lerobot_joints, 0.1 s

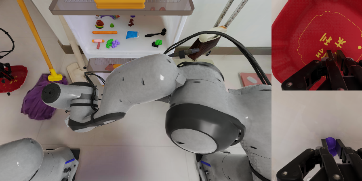R joints 51 56 24 -80 -40 135 66, 291 315 15, 19 8 -98, -42 91 0, 24. L joints 27 57 25 -73 -21 111 11, 483 859 16, -19 -16 -97, -67 75 1, 15. Camera 66 3 711, 43 1 -90, 2 -100 -1
{"right_j1.pos": 50.9, "right_j2.pos": 55.6, "right_j3.pos": 24.0, "right_j4.pos": -79.9, "right_j5.pos": -40.4, "right_j6.pos": 135.4, "right_j7.pos": 66.2, "right_grip.pos": 27, "left_j1.pos": 26.9, "left_j2.pos": 56.7, "left_j3.pos": 24.9, "left_j4.pos": -73.0, "left_j5.pos": -21.1, "left_j6.pos": 110.8, "left_j7.pos": 11.1, "left_grip.pos": 17}

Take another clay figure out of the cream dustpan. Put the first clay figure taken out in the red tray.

{"right_j1.pos": 50.8, "right_j2.pos": 55.5, "right_j3.pos": 24.1, "right_j4.pos": -79.9, "right_j5.pos": -40.2, "right_j6.pos": 135.4, "right_j7.pos": 66.2, "right_grip.pos": 0, "left_j1.pos": 27.0, "left_j2.pos": 56.8, "left_j3.pos": 24.6, "left_j4.pos": -72.7, "left_j5.pos": -21.3, "left_j6.pos": 110.2, "left_j7.pos": 11.1, "left_grip.pos": 0}
